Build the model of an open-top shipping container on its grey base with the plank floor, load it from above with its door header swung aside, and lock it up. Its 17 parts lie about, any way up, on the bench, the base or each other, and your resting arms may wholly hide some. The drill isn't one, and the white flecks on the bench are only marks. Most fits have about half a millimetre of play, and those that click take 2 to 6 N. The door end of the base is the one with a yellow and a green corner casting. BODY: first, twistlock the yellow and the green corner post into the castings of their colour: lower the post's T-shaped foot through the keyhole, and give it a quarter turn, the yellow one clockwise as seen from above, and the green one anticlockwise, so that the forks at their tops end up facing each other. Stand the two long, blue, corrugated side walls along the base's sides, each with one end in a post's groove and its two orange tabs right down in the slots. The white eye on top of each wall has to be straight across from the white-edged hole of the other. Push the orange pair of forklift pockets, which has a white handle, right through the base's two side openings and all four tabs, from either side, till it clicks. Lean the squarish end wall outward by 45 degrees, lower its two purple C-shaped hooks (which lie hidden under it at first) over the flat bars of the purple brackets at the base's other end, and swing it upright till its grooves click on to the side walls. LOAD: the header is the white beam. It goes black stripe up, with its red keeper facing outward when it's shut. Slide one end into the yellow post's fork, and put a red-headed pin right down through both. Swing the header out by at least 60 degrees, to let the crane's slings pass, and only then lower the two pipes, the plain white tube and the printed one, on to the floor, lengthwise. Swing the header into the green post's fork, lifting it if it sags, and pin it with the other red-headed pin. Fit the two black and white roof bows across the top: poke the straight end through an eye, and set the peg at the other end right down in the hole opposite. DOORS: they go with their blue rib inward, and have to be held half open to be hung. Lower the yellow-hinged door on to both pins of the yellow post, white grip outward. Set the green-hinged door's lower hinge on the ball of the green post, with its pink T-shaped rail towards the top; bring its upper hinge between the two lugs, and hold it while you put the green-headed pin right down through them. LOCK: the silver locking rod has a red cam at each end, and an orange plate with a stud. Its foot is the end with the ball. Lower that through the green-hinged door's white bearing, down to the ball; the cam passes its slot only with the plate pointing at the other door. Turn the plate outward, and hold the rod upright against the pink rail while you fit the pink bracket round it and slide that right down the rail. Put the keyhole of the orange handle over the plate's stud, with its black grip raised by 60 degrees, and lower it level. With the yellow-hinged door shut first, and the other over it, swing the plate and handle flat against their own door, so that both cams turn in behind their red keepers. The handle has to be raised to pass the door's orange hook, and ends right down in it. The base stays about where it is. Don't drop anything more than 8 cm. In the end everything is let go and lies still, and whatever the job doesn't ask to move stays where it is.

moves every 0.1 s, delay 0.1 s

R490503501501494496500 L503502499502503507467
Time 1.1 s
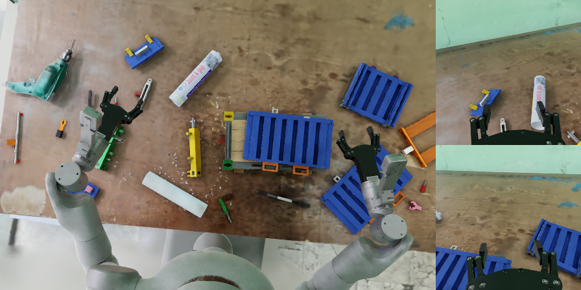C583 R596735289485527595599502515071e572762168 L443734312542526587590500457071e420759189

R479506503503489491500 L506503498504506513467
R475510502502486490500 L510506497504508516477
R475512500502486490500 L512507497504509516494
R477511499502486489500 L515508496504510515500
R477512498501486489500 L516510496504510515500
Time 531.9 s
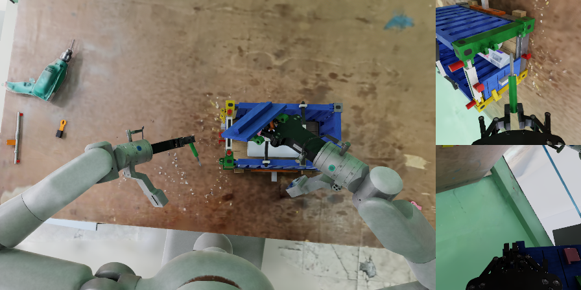C583 R524682286423530557437453439004e626692195 L485739283570565530432573499011e378687213

R495532480496491497497 L494484512509501492490
R497522488497495498497 L496491507505500495490
R498522488496496498497 L494492506505501496490
R496526482495493498497 L494487507508502494490
R496532478493492498497 L491485510509501493490
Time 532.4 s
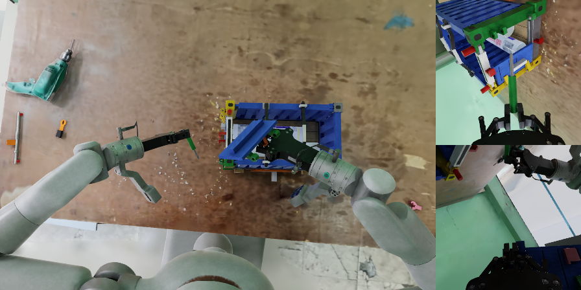C583 R522694277418536544443452434004e627694192 L482732287577552536441580512011e377690208

R498520488496496498497 L494492505505501496490
R498520486496495499497 L493492504506502497490
R496524480494493499497 L492488504509503496490
R496531476492492499497 L490486506510502495490
R498519485495496499497 L494492503506501496490
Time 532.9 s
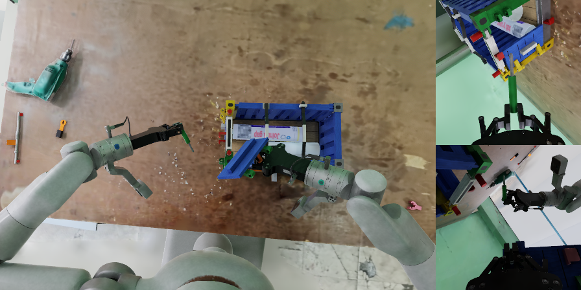C583 R520705268414541531450446432004e627696189 L479725290582540540448581527011e375692203

R498519484494496500497 L494494501506502497490
R496522478493494500497 L492491501508504497490
R495528473491493500497 L490490501509504497490
R497517483494495500497 L493495501506502498490
R497517483494495501497 L495496499506503499490
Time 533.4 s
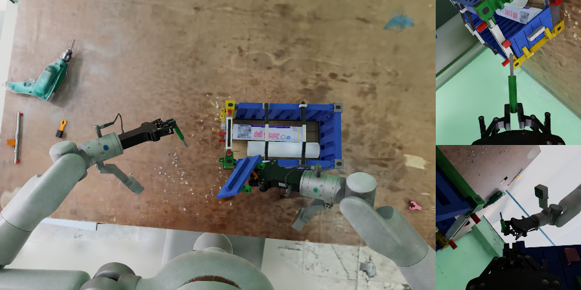C583 R518715258412544518456439434004e628697186 L476720290586530541453579540011e375694199

R496520477492494502497 L495494498509505499490
R495525470490493502497 L493493498510505499490
R497516482494496501497 L495497499505503500490
R496514481493496502497 L497498498506503500490e500495498
R493517474490495503497 L497496495509506501490
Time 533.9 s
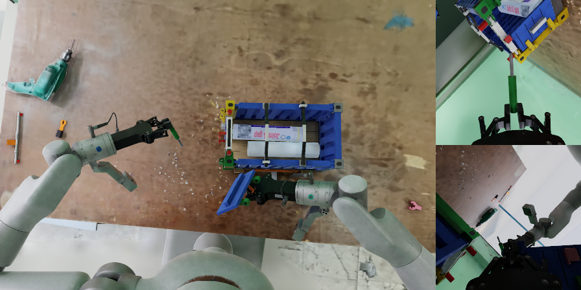C583 R516723247409542504465430438004e628698184 L474716289589523538458572555011e375694197

R493520470489494503497 L497499494509506501490
R491519470488494505497 L498498494510507502490
R489518469486495507497 L499498492511508503490
R491514476489496505497 L499499494508507502490
R487513478489498507497 L501499493510508503490
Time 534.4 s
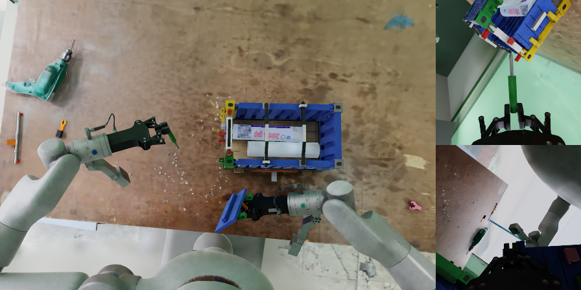C583 R512731233406533488476416451004e627701184 L473715285593521530464559572011e375693197

R482514478486499510497 L503500490513510504490
R477517485485502512497 L504501488513511505490
R475517496486506512497 L504503488513511505490
R475518508489510510497 L505503489512511505490
R477520517491513508497 L505504489511511505490
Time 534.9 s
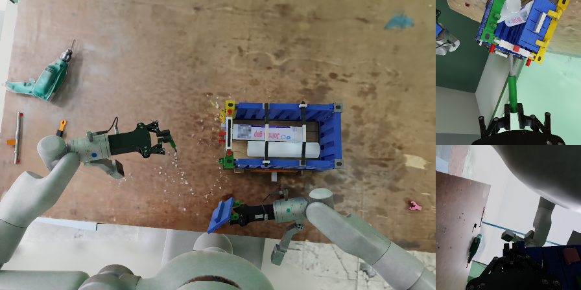C583 R501738231401513492490405471004e626708186 L475716280596524517475538589011e375693199

R484515513494509505497e493522504 L503503493508508504490
R486516515495509503497e493522503 L503503493507507504490
R485517523496512503497 L503504492509508505490
R486516521496511502497 L503504492508508504490
R488518520497511501497 L503504492508508504490
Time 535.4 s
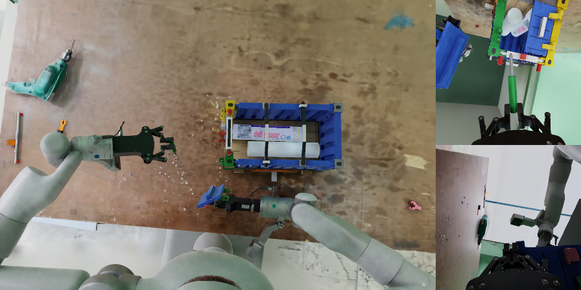C583 R494746241401507512491402480004e622718189 L477718276595529508486522597011e375692202

R489520524497513501497 L504506492509509505490
R490520521497511500497 L504505493508508504490
R490520521497511499497 L503505493508508504490
R491522525497513499497 L502507492509509505490
R493519519497511500497 L502506493508508505490
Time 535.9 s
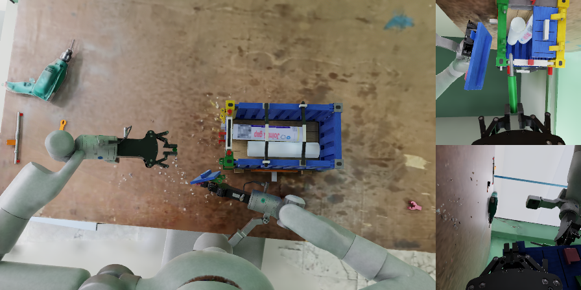C583 R490757256407509536485402487004e617727191 L478721271593537498501504600011e376691205

R494521519496511499497 L502506494508508505490
R495523521496513497497 L502506493509509505490
R495520517497511498497 L502505494507508504490
R496516511498508499497e489516497 L501505495506507504490
R498515510497507498497e490514497 L500505496506506504490
